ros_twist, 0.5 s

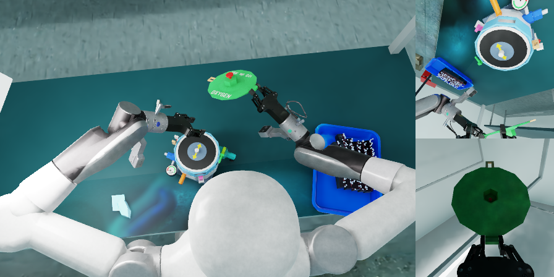R 508 -140 358, 71 65 28, -70 68 19, 24. L 398 66 365, 18 -68 -71, 83 50 -26, 53. Camera 8 51 1260, 36 -2 -93, -9 -100 -1

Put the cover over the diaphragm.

right_twist: {linear: {x: -0.109, y: 0.068, z: 0.000}, angular: {x: -0.20, y: -0.30, z: 0.31}}
right_gripper: {position: 0.000}
left_twist: {linear: {x: 0.000, y: 0.000, z: 0.000}, angular: {x: 0.00, y: 0.00, z: 0.00}}
left_gripper: {position: 0.054}
